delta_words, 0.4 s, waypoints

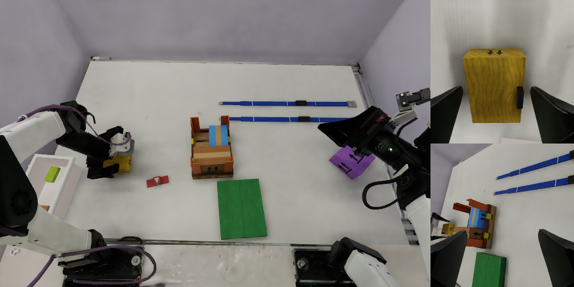R 294 490 286, -46 29 84, 74 65 18, 91. L -332 676 278, 40 92 3, 8 0 -100, 86. Camera 706, -1 89 45, 100 1 0

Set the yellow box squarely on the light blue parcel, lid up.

R right 0 tipaway 0 open 1 L right 0 close 36
